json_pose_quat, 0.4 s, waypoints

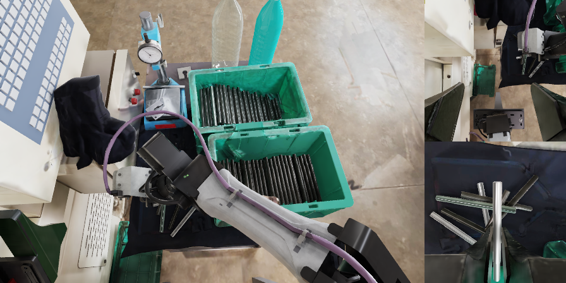R 273 96 94, 12 54 -83, 99 3 16, 10. L 155 234 369, 81 -1 -59, -1 -100 0, 87. Camera 107 -10 706, 43 -2 -90, -5 -100 0
{"right": {"position": [0.273, 0.096, 0.094], "rotation": [0.146, -0.652, -0.701, -0.249], "gripper": 0.010}, "left": {"position": [0.155, 0.234, 0.369], "rotation": [0.001, 0.892, -0.006, 0.453], "gripper": 0.087}}

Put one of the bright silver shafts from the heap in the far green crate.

{"right": {"position": [0.275, 0.079, 0.174], "rotation": [0.130, -0.727, -0.607, -0.294], "gripper": 0.000}, "left": {"position": [0.155, 0.235, 0.369], "rotation": [-0.003, 0.891, -0.002, 0.453]}}
